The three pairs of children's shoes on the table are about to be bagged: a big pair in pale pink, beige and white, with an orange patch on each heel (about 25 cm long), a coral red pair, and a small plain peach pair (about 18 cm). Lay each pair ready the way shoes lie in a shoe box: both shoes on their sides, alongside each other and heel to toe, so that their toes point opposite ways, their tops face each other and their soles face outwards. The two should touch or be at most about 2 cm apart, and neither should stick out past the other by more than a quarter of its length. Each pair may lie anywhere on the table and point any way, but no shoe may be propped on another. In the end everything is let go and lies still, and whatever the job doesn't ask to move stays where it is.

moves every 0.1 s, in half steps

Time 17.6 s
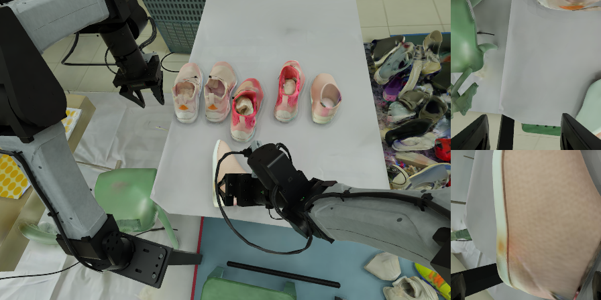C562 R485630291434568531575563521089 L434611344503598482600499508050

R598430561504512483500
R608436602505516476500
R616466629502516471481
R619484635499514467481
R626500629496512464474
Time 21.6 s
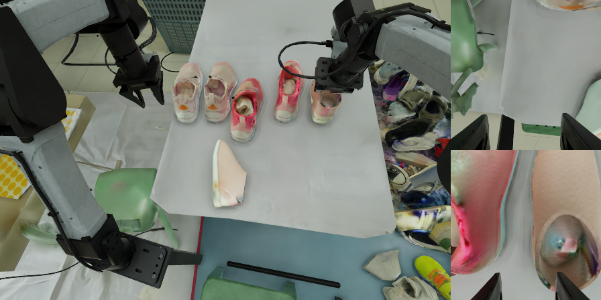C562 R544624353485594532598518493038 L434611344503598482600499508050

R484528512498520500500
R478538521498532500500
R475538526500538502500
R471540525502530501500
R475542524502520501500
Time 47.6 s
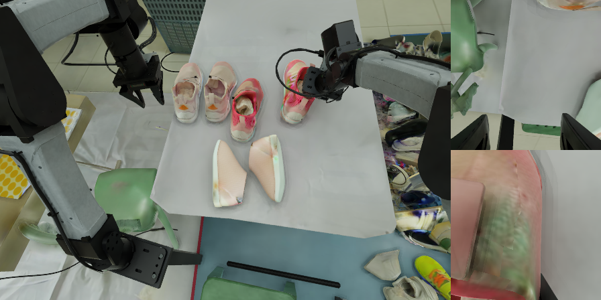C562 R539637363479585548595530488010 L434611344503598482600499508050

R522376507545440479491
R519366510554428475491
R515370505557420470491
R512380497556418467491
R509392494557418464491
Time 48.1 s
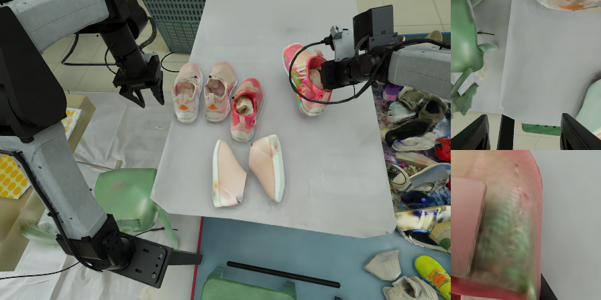C562 R546626365470576558594515529009 L434611344503598482600499508050

R504398493559418462491
R502404491563420461491
R502408491564420458491
R503414487566424458491
R505418487568426458491
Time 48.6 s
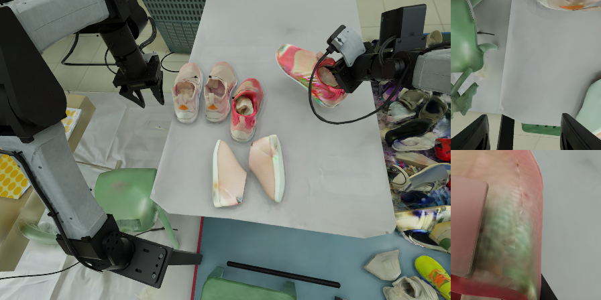C562 R551620365457563564566473570009 L434611344503598482600499508050

R508428482570428455491
R510434481570430455491
R507454476570432455491
R500470475570434457491
R480490474567438460491
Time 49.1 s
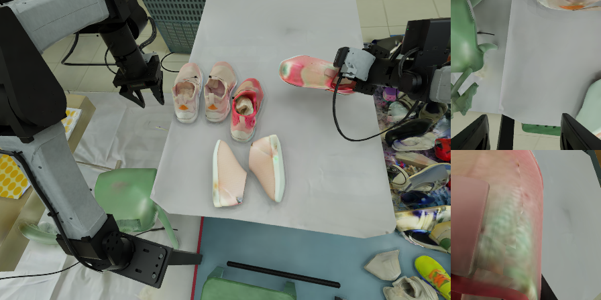C562 R557619366446549569523430568009 L434611344503598482600499508050

R461508474562442465491
R445528474551450472491
R438550471540458476491
R444554472527470484491
R445544474520476489491
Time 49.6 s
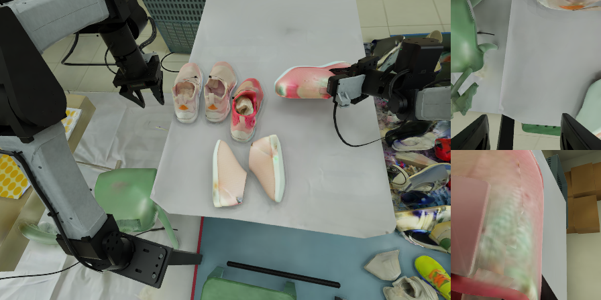C562 R553623367438536570495410542009 L434611344503598482600499508050

R454524478511482495491
R466510479504486499491
R473502482500490502491
R476498483500492502491
R476498483499494504491
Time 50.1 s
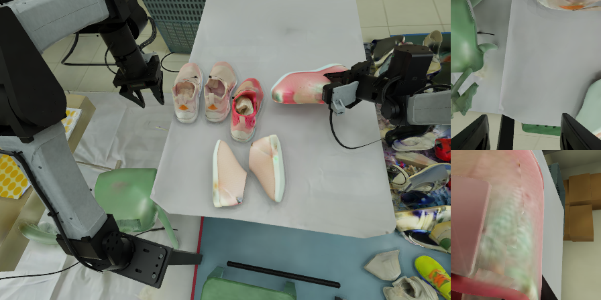C562 R551626366436536568490408539009 L434611344503598482600499508050

R478498483499494504491
R478500483499494504491
R475500481497494505491
R477502481497494503491
R477502481497494503491
R477502481497494503491
R478502483497494505491
R477502481497494505491
R477502481497494505491
R477502481497494505491
R478502483497494505491
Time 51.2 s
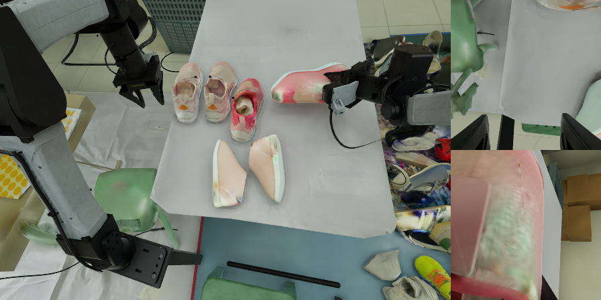C562 R551626366436535569490408538009 L434611344503598482600499508050

R478502483497494505491
R478500485495494503491
R480498486497494503491
R481496488497496503491
R481496488499496502491
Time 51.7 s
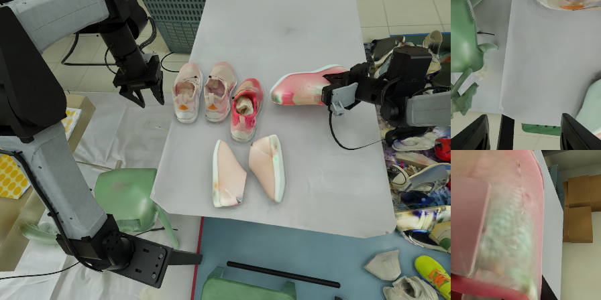C562 R550626365436535568490408538009 L434611344503598482600499508050

R483496490497496503491
R483496490497496503491
R483494490
R483494490
R483494490
R476508487500492502491
R470522484502490501491
R470532484502490501491
R472538486500490502491
R480526486496492501491
R485512487496494501491
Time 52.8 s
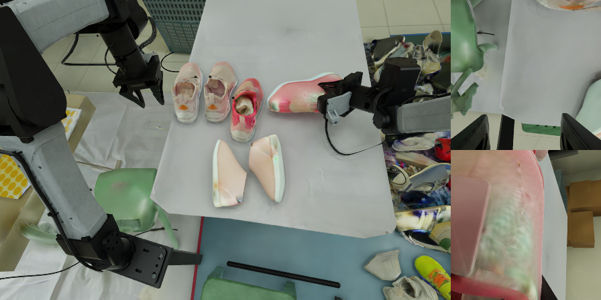C562 R548633364434535566489408538009 L434611344503598482600499508050

R488472491498496499507
R490446492500496498500
R492442492495496497527
R494440493493498496526
R498438500495498495526
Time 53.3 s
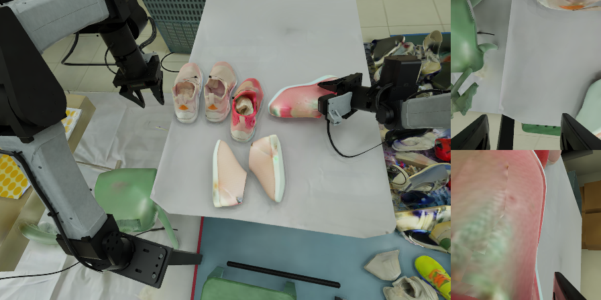C562 R548634361434544561486413547038 L434611344503598482600499508050

R501432506498500492512
R503434512498500490519
R505438513497500488514
R506452515495502489524
R505466513491502488517
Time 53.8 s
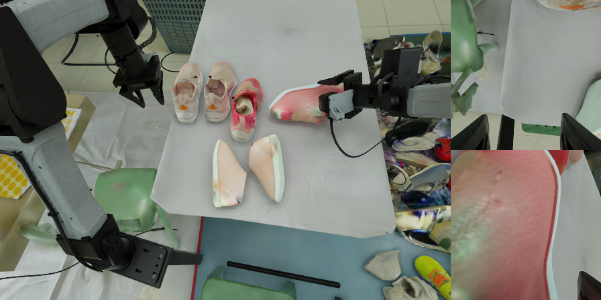C562 R549635358435555552482422560073 L434611344503598482600499508050

R502486510487502487525
R500504508485500487517
R506482507491500488510 L531504501504504499500
R509464504495502489500 L564508504508510498500
R520452489498502492500 L604514505516514496500
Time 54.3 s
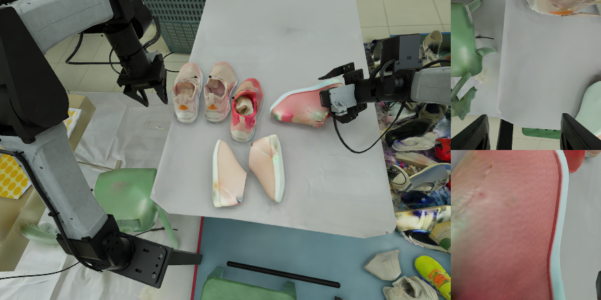C562 R550635357439565544478432570095 L438612345502599485600498505050

R533438482503502493500 L634516502519516496500
R544408478507502496500 L651518498522516497500
R555390473509504496500 L657518497524514497500
R587390484512510497500 L660522498526512496500
R609398491512516497500 L657526497524510497500
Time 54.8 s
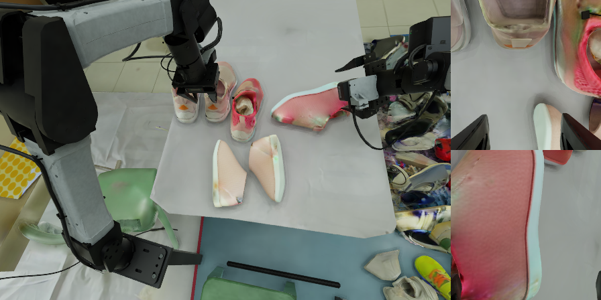C562 R560623354442567547479432570095 L472616347506600504599494487050

R636410502512524497500 L643530498524508499500
R650412509514528497500 L633534500525508500500
R644414512516528496500 L612532505523504501500
R637408516518528496500 L598526506523502501500
R616412514518524496500 L569528513518500500500
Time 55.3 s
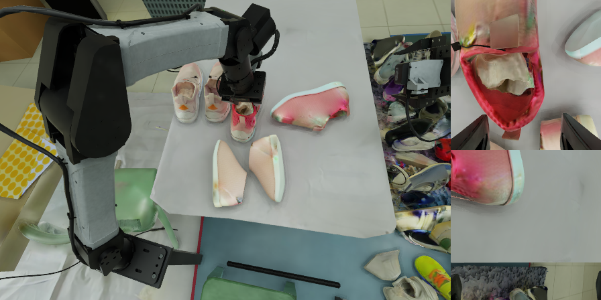C562 R590616354453565560492430571095 L497621346510598519597494477050

R601420512516520496500 L548532514515498501500
R577432507512516497500 L525526511507498503500
R563444506510514498500 L512520507503498503500
R536454504506510501500 L510512506
R519460502504506501500 L512506506
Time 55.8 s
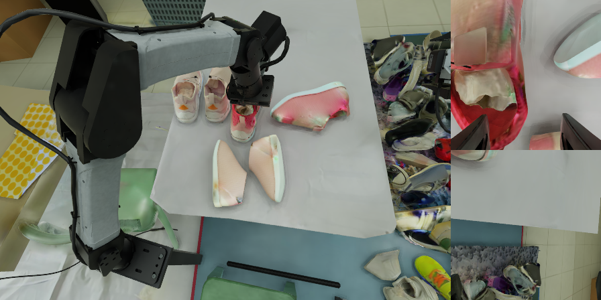C562 R603611356460563566497427568095 L500624347510597522597495477050

R509464502 L512506506
R506466501 L512508506
R506468501 L509508504
R506468501 L509508504
R506468501 L509508504
R506468501 L509510504
R506468501 L509508504
R507468503 L509508504
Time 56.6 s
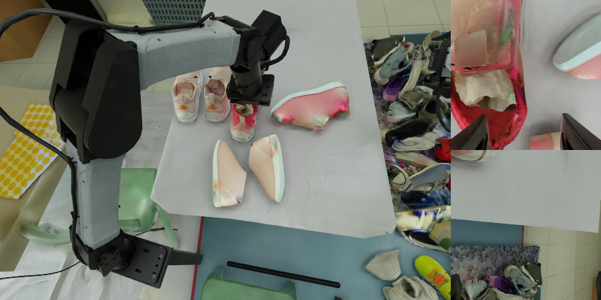C562 R603610356460563566498427569095 L501624348511597523597495477050

R507470503 L509508504
R504472501 L509508504
R502476500 L509508504
R502476500 L509508502
R502478500 L506506501
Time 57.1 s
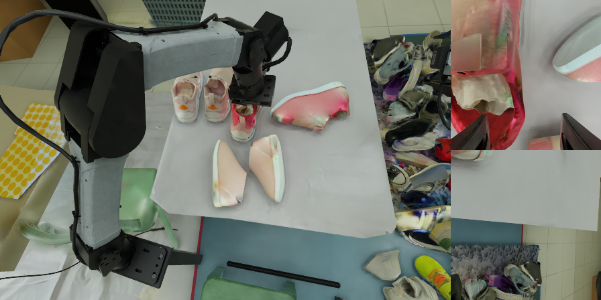C562 R604609356460563567499427569095 L501625348510597523597496477050

R502478500 L504502501
R502478500
R502478500
R502478500
R502480500
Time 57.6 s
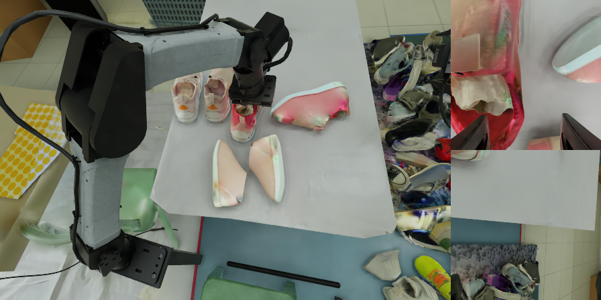C562 R604607356461563567499426568095 L501625348510597523597496478050

R500490500
hold
hold
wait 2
L498524509
L495550515500498502500
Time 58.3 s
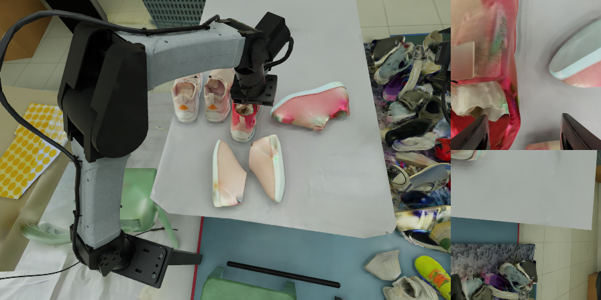C562 R604606356461562568499426567095 L503626349511596525597495478050

L491570514
L484580512495498505500
L486566511495498505500
L486556509
L486540511499500502500
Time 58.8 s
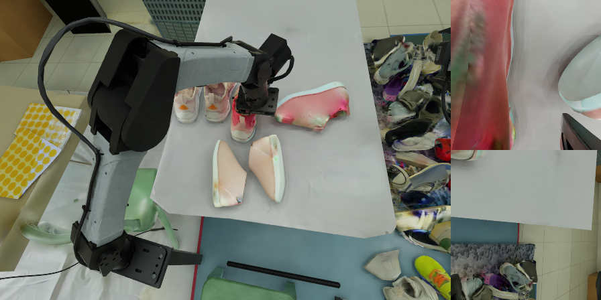C562 R604606356461562568499426567095 L504640351509597524597496478050

L490524517
L487510513500498500460
L484508510498498500460
L485508506498500500471
L494508501496502499486
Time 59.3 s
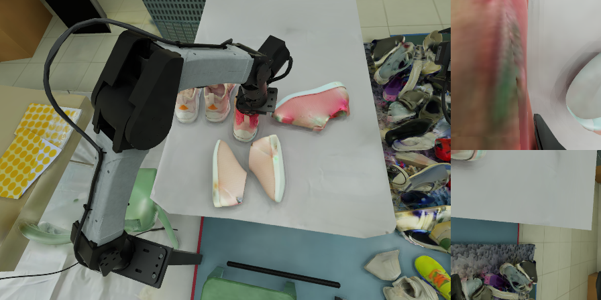C562 R604606356461562568499426567095 L503641353508596526598497479012

L494508501496502499488
L496508501498502499489
L496508501498502499490
L496508501496502499490
L505456503503504493490
L513404505507508488490
L523362495509516484490
L535320492512524479490
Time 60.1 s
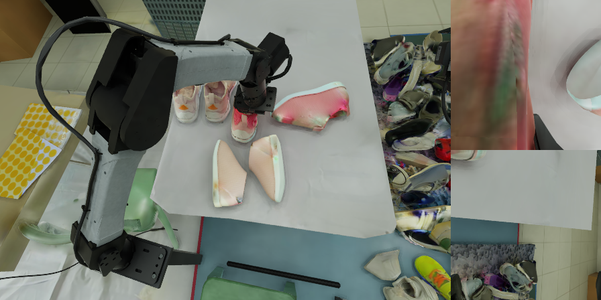C562 R604606356461562568499426567095 L502636351508597523597497477010

L550288486518536469490
L561280472517548465490
L570308441506562462491
L579340422496572458491
L591408405479576455491
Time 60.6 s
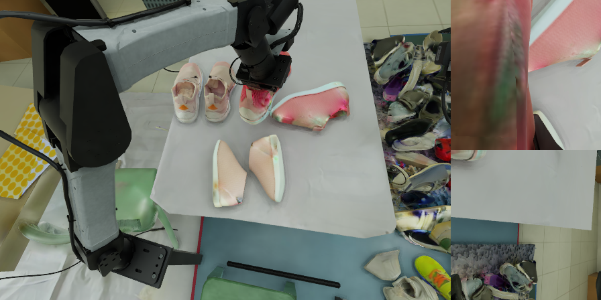C562 R604606356461562568499426567095 L513607343532593518585481451010

L599460393467580456491
L607480385458578452491
L609492378454578451491
L601510376447572449491
L595512378442568444491
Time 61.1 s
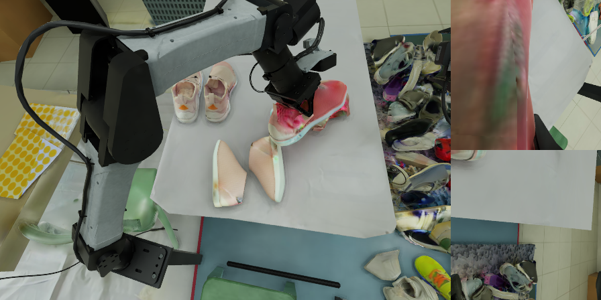C562 R604606356461562568499426567095 L531609324551582475551448432010

L578520385440560444491
L565526391440554444491
L549522402447544449491
L542516414453538449491
L533502437465528455491
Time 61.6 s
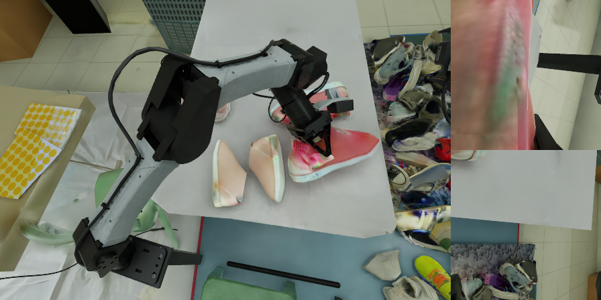C562 R604606356461562568499426567095 L540623307552559439524421444010

L529498456474518459491
L521480475482510467491
L515466484488506474491
L512460491491504478491
L513460493491502479491
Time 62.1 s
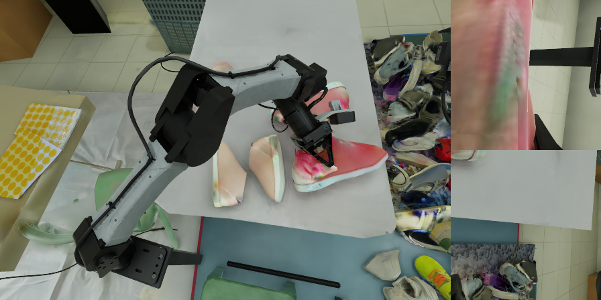C562 R604606356461562568499426567095 L541627302553549431512415449010

L511462493492502481491
L511464493490502484491
L511464493492502483491
L511464493492502483491
L508466492490502484491
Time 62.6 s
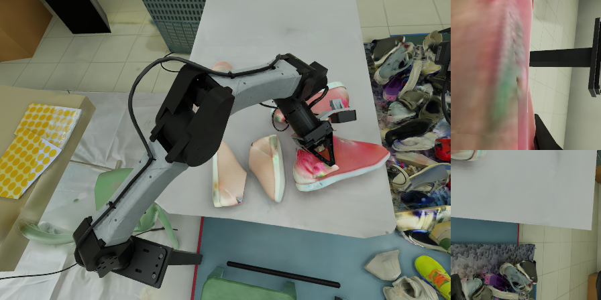C562 R604606356461562568499426567095 L542627303553549431511415449010

L508466492490502484491
L508466492490502484491
L508468492491502486491
L508468492491500486491
L508470492491500486491
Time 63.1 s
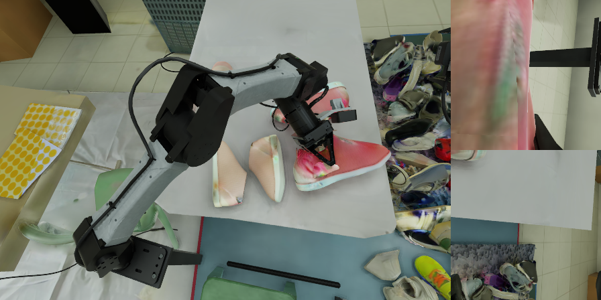C562 R604606356461562568499426567095 L542627303553549431510415448010

L506470490489500486491
L504470491489500488491
L504470489489500488491
L504470489489500488491
L504470489489502488491
L504470489489502488491
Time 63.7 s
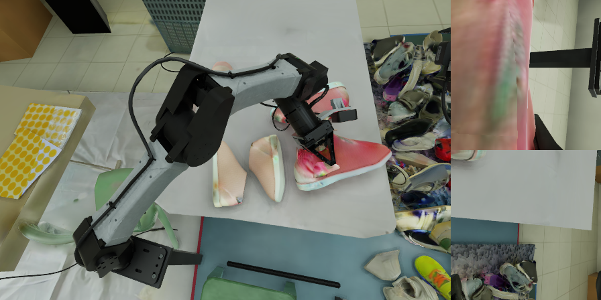C562 R604606356461562568499426567095 L542627303553549431510415448010

L506468490489500486491
L506470492491500486491
L506470490489500486491
L504470491489500488491
L504470489489500488491
L504470489489500488491
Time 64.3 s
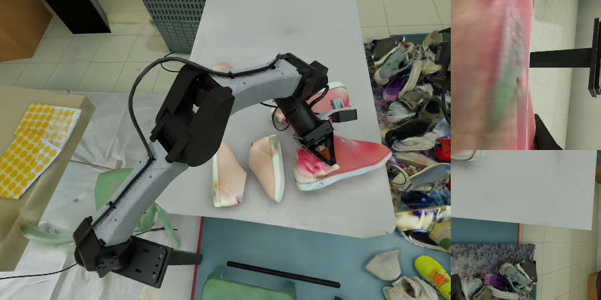C562 R604606356461562568499426567095 L542627303554549431510415448010

L503490479484500493491
L501508469479498499491
L503520467480498501491
L499524467478498501491
L499518480484498500491
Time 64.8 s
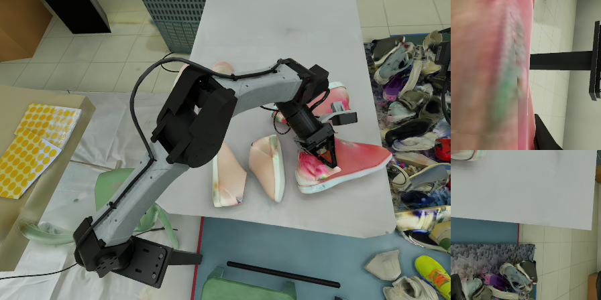C562 R604606356461562568499426567095 L543628302554547431511414450010

L497522488489500498491
L495514503500500500516
L492508520508500498516
L488514536517500502536
L482522545524500507524
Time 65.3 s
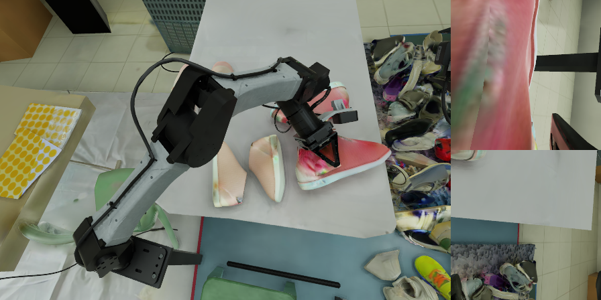C562 R604606356461562568499426567095 L544629304555550433511416447037

L485508549530500505538
L486494555536500504528
L488492554536498504529
L492484555540500503517
L487458552530500497508
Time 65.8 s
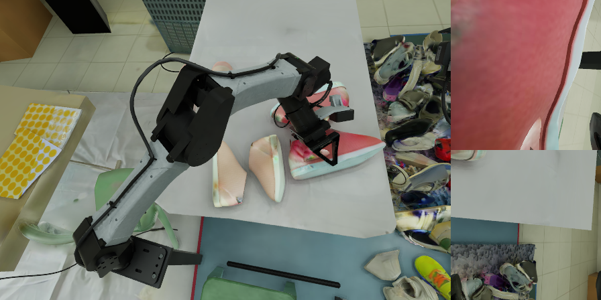C562 R604606356461562568499426567095 L541636311549568445518431430091

L481430552521500493500
L477402552514500489500
L475386553511500485500
L463380564512494489500
L449380573513488493500
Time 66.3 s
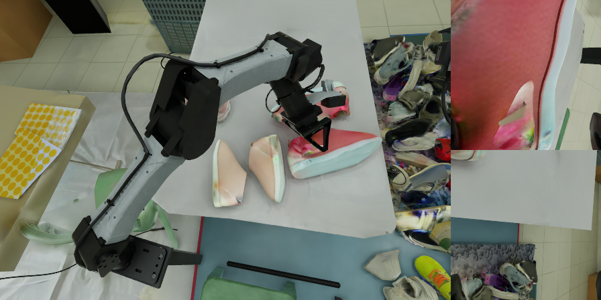C562 R604606356461562568499426567095 L535628319547573449523435428091

L423404592516474507500
L399426605517462519500
L380444610515452529483
L369458606512444536483
L368468604513440538479
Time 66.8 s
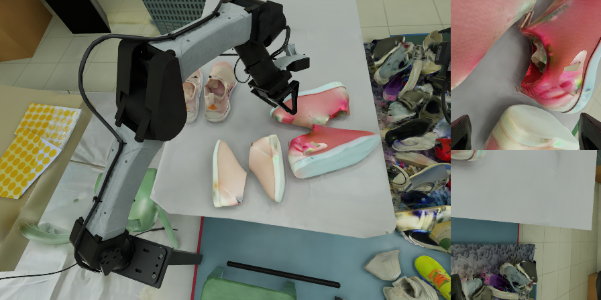C562 R604606356461562568499426567095 L516620341545584470550448431071

L370468602513438538487
L369470598515438538482
L367470598517436537488
L371478589514436534494
L378484584512436532500
